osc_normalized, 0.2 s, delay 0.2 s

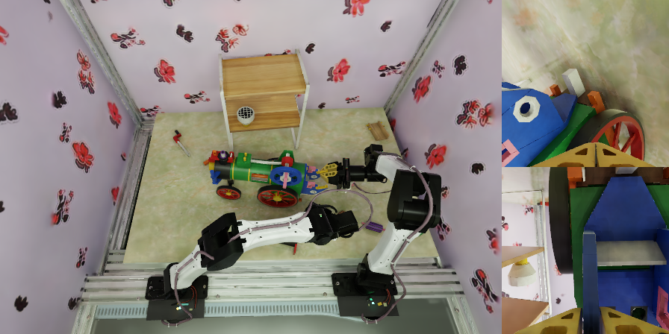R 348 -202 134, 16 96 -23, -99 17 0, 8. L 211 -139 117, 66 -6 -75, -65 46 -60, 0. Camera -129 44 961, 53 1 -85, -1 -100 -2

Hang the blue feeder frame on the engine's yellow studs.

[-0.017, -0.001, 0.014, 0.002, -0.002, -0.015, 0.55, 0.000, 0.000, 0.000, 0.000, 0.000, 0.000, 1.00]
